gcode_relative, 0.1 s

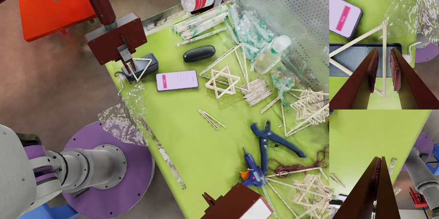R 361 -303 94, -3 27 -96, -99 -13 0, 0. L 377 172 73, -1 -36 -93, -100 2 0, 14. Camera 315 -151 655, 14 22 -97, 85 -53 0

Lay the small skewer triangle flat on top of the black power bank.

T2 G91 G1 X-0.4 Y-0.1 Z-0.2 A0.0 B0.0 C0.0 S22.2
